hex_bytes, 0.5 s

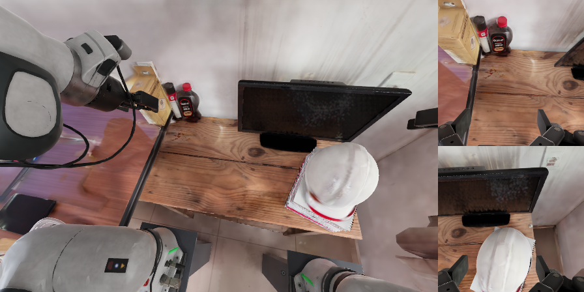R 415 313 200, 9 88 47, 97 3 -23, 89. L -245 336 323, 9 89 45, 99 -3 -14, 89. Camera 829, -7 86 50, 100 8 0

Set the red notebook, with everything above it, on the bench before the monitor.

6E19B58B182C734A09000721A249AC7BD6BB6C3006
